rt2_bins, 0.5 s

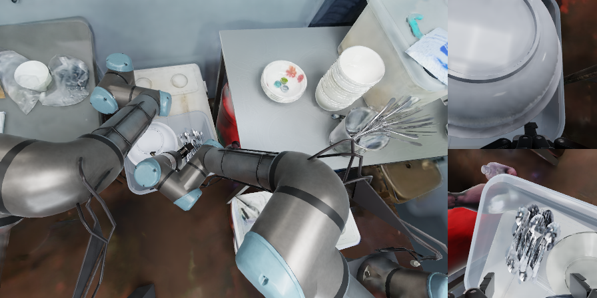R 561 86 -204, 39 -34 -86, -36 80 -48, 88. L 725 266 -209, -24 13 -96, -12 98 17, 0. Camera 259 88 701, 31 -18 -93, -22 -97 11

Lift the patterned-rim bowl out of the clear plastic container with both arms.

0 130 130 151 131 125 127 1 132 130 152 124 131 127 255
